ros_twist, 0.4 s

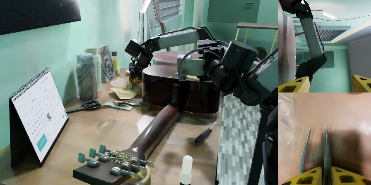R 630 -233 15, 47 -24 -85, -80 -51 -30, 10. L 262 79 256, 56 -80 20, -3 22 98, 49. Camera 136 891 433, 36 -86 -36, -92 -38 1

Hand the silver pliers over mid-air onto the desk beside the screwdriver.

right_twist: {linear: {x: 0.000, y: 0.001, z: 0.000}, angular: {x: 0.00, y: 0.00, z: 0.00}}
right_gripper: {position: 0.000}
left_twist: {linear: {x: -0.001, y: 0.000, z: 0.001}, angular: {x: -0.01, y: 0.00, z: 0.01}}
left_gripper: {position: 0.051}
